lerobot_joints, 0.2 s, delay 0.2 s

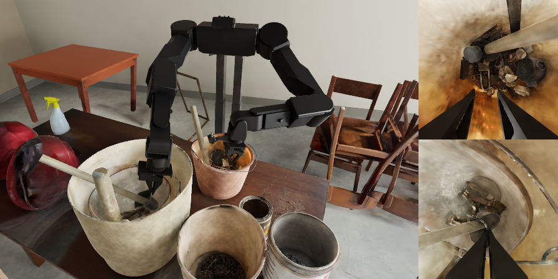R joints -80 -4 114 -17 85 0 -66, 681 -107 188, 21 -17 -96, -39 89 -24, 3. L joints 51 -34 -71 99 55 -9 -80, 407 101 145, 11 -13 -98, -93 -37 -6, 40. Camera 1219 214 798, -80 -20 -56, -24 97 0
{"right_j1.pos": -80.3, "right_j2.pos": -3.6, "right_j3.pos": 114.0, "right_j4.pos": -16.5, "right_j5.pos": 84.8, "right_j6.pos": -0.2, "right_j7.pos": -66.3, "right_grip.pos": 3, "left_j1.pos": 51.2, "left_j2.pos": -34.0, "left_j3.pos": -70.9, "left_j4.pos": 98.9, "left_j5.pos": 55.1, "left_j6.pos": -8.5, "left_j7.pos": -80.3, "left_grip.pos": 40}

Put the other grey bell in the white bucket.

{"right_j1.pos": -79.0, "right_j2.pos": -5.2, "right_j3.pos": 114.1, "right_j4.pos": -13.1, "right_j5.pos": 84.8, "right_j6.pos": -1.1, "right_j7.pos": -66.3, "right_grip.pos": 18, "left_j1.pos": 51.5, "left_j2.pos": -34.0, "left_j3.pos": -71.2, "left_j4.pos": 98.0, "left_j5.pos": 55.6, "left_j6.pos": -8.0, "left_j7.pos": -80.1, "left_grip.pos": 40}
